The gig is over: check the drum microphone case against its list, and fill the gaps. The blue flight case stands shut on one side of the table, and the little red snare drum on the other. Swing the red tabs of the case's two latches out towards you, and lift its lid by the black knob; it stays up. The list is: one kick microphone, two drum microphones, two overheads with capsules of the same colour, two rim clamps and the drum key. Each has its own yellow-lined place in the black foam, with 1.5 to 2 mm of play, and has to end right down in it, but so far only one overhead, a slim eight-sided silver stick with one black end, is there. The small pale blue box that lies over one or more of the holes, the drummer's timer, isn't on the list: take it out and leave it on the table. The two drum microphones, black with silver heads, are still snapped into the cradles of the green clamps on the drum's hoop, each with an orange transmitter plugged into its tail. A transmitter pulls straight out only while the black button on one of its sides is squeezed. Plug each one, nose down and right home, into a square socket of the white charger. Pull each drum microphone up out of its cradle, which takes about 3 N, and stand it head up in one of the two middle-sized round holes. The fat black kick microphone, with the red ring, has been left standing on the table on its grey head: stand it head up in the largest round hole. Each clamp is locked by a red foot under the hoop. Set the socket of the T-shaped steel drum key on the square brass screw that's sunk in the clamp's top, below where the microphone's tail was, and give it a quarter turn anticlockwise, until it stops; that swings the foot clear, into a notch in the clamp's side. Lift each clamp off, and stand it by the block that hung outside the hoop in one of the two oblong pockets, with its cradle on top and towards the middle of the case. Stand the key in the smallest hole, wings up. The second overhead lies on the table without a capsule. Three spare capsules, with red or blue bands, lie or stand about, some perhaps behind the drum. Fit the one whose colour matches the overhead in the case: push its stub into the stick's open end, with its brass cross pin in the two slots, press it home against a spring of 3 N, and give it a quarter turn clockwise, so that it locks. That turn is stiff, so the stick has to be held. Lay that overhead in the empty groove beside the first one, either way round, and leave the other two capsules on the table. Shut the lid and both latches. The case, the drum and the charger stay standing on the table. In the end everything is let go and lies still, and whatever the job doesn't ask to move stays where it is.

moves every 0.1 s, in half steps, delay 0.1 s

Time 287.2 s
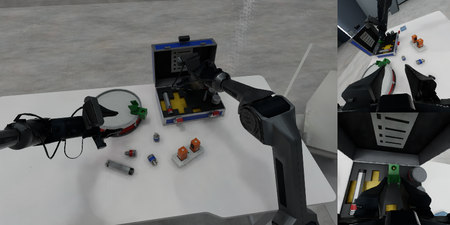C549 R525662424495580560597490522028 L464645366573546551537537415050

R498512499
R497506495
R494506491
R495508487
R494508483
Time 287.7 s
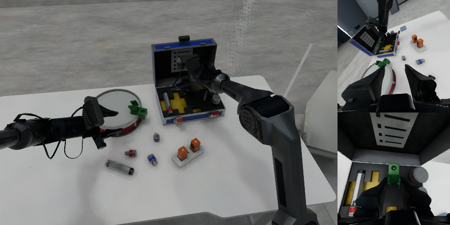C549 R525663425495579561597491521028 L464645366573546551537537415050

R492508484
R492508485
R496508491
R500506494
R501506498
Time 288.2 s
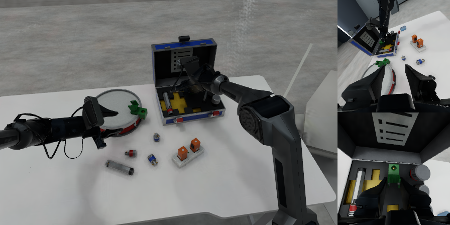C549 R525664423495580560597490521028 L464645366573546551537537415050

R502510500
R502510500
R500510500
R498508499
R498506499
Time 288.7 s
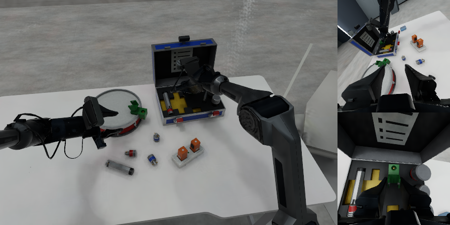C549 R525665423495580560597490521028 L464645366573546551537537415050

R500506498
R500504498
R500504498
R500504498
R500504498
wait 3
R502504500498502500490
R502504501494502501490
R502502501493502504490
R502502501493500504490
R502502501491500504490
R502502501491500504490
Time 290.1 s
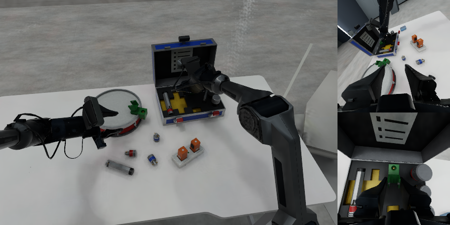C549 R525665424493581558598493521028 L464645366573546551537537415050

R502502501490500502490
R502500501488500503490
R502500501488500503490
R503500503489500505490
R505500503489500505490
